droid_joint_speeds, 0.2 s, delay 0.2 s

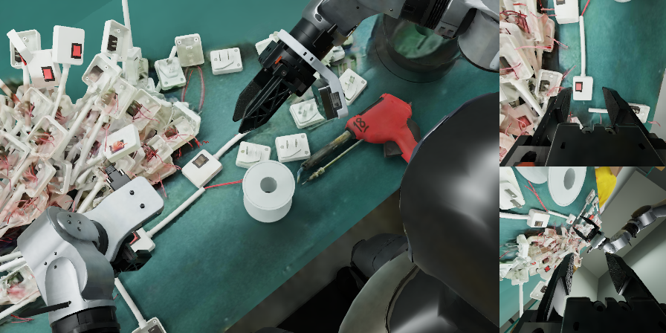R joints -73 -46 51 24 -92 -60 -46, 289 5 152, -10 91 -40, -60 27 76, 46. L joints -47 64 -40 8 -2 20 -79, 278 189 44, 0 -32 -95, -100 -3 2, 46. Camera 63 165 770, 27 -20 -94, -62 -78 -1

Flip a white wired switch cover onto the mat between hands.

[0.00, 0.00, 0.00, 0.00, 0.00, 0.00, 0.00, 0.44, -0.12, 0.13, -0.28, -0.03, -0.24, -0.01, 0.18, 0.43]
